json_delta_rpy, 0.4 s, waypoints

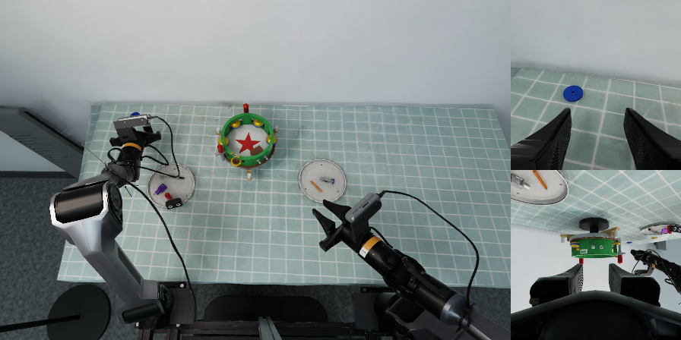R 222 -111 169, 69 60 -40, -65 76 1, 29. L 506 427 75, 88 16 -44, 18 -98 0, 49. Camera 36 50 851, 39 1 -92, 2 -100 0

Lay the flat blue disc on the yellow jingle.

{"right": {"position": {"x": 0.2, "y": 0.1, "z": 0.4}, "grip": 0.31}, "left": {"position": {"x": 66.5, "y": 51.5, "z": -25.0}, "rotation": {"roll": 0.3, "pitch": -2.7, "yaw": 6.3}, "grip": 0.51}}
